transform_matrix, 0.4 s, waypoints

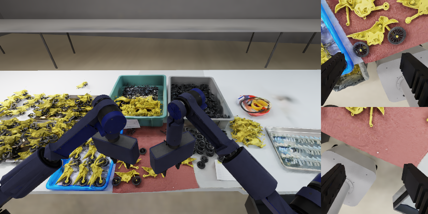R 619 -38 120, -1 1 -100, 50 -87 -1, 51. L 641 149 124, 1 -1 -100, -35 -94 0, 51. Base. Camera 326 0 653, 78 0 -63, 1 -100 0
right matrix: 0.866 0.501 -0.011 0.619 0.501 -0.866 0.005 -0.038 -0.007 -0.010 -1.000 0.120; gripper: 0.051
left matrix: 0.938 -0.345 0.011 0.641 -0.345 -0.939 -0.009 0.149 0.014 0.005 -1.000 0.124; gripper: 0.051
base: 0.000 0.000 0.000

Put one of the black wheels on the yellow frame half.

right matrix: 0.865 0.501 -0.011 0.619 0.501 -0.865 0.005 -0.038 -0.007 -0.010 -1.000 0.120; gripper: 0.050
left matrix: 0.939 -0.344 0.011 0.641 -0.344 -0.939 -0.011 0.149 0.014 0.006 -1.000 0.124; gripper: 0.050
base: 0.020 0.001 0.000
